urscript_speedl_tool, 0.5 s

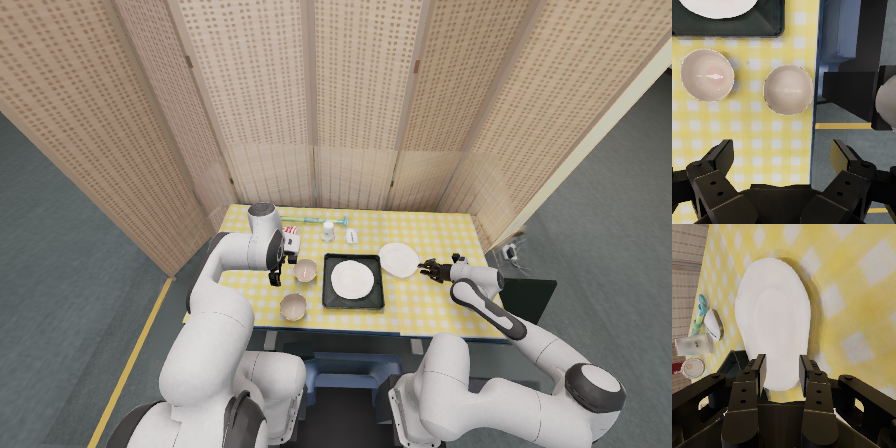R 428 1078 602, -60 64 48, 49 77 -41, 30. L -185 841 449, 1 100 -4, -2 -4 -100, 85. Camera 1151, 1 78 63, 100 -2 0

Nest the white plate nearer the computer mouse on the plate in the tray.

speedl(in_tool([0.015, 0.021, 0.006, 0.02, 0.02, 0.02]), a=5) # right
rq_move(164) # right
speedl(in_tool([0.000, 0.000, 0.000, 0.00, 0.00, 0.00]), a=5) # left
rq_move(0) # left
